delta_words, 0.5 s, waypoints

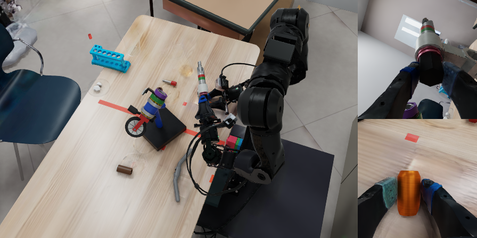R 106 1227 905, -91 42 -3, -3 0 100, 24. L 83 1034 776, -13 -31 94, 29 90 33, 21. Camera 1240, 0 83 56, 100 0 0

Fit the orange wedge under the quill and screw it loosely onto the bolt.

R left 2 up 27 away 1 tipaway 0 close 24 L left 6 up 15 away 14 tipaway 6 cw 2 tipright 11 close 21
